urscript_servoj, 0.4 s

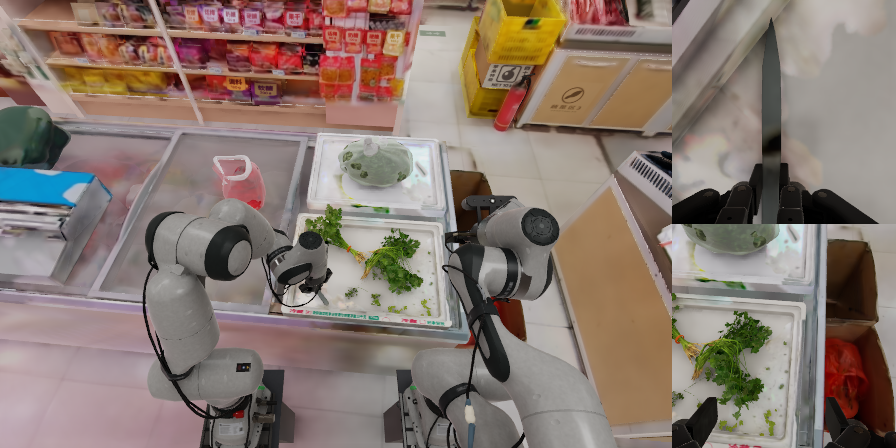R joints -2 -64 -10 -163 -5 127 -7, 347 -361 425, 46 1 -89, 0 -100 -1, 89. L joints 3 22 -28 -147 36 164 -93, 361 77 38, -1 0 -100, 57 -82 0, 18. Camera -151 -2 1255, 55 1 -83, 0 -100 -1
servoj([-0.0416, -1.1134, -0.1696, -2.8469, -0.0951, 2.2125, -0.1213]) # right
rq_move(0) # right
servoj([0.0530, 0.3895, -0.4802, -2.5682, 0.6299, 2.8556, -1.6270]) # left
rq_move(204) # left

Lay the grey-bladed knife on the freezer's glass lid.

servoj([0.1777, 0.2701, -0.6413, -2.6097, 0.4476, 2.7878, -1.4898]) # left
rq_move(255) # left
